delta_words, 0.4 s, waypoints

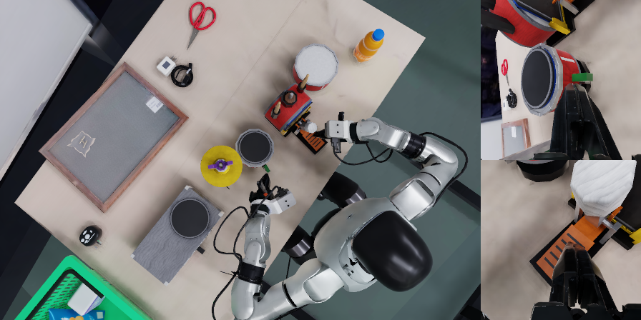R 226 1147 185, -77 64 1, 2 0 100, 0. L 69 1097 56, 18 58 80, 37 71 -60, 0. Camera 1194, 0 100 10, 100 0 0

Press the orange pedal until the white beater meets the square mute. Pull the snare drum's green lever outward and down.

R left 7 down 21 near 1 ccw 1 L right 6 down 25 away 13 tipaway 0
